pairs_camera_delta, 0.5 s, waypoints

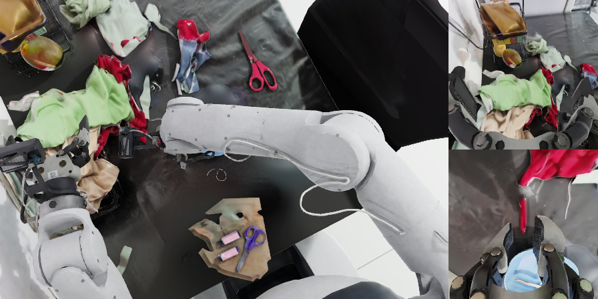R -141 -19 1075, -28 11 95, -3 -99 10, 26. L -319 -42 795, -29 -89 35, 95 -30 3, 121. Camera 1107, 0 -10 -99

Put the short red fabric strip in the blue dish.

R: position x=-1 y=+5 z=+29 rotation rx=+0.0 ry=+0.1 rz=-0.1 grip=-3
